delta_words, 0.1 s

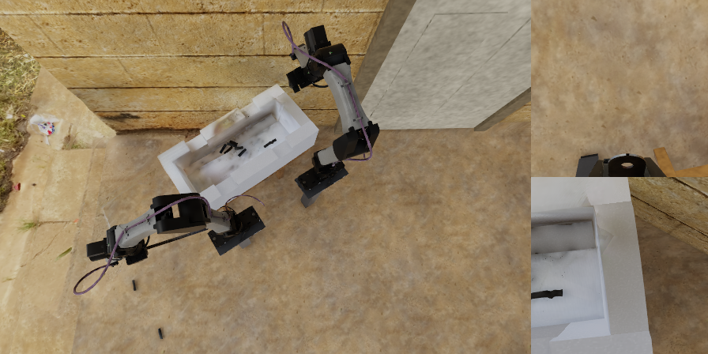R 131 836 654, -22 89 39, 87 -1 50, 87. L -461 1065 81, -15 99 -3, -40 -3 92, 11. Camera 1585, 0 95 32, 100 0 0

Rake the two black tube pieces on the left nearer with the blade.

R right 0 tipaway 0 open 1 L left 30 down 21 near 25 tipnear 4 cw 2 tipleft 7 close 11
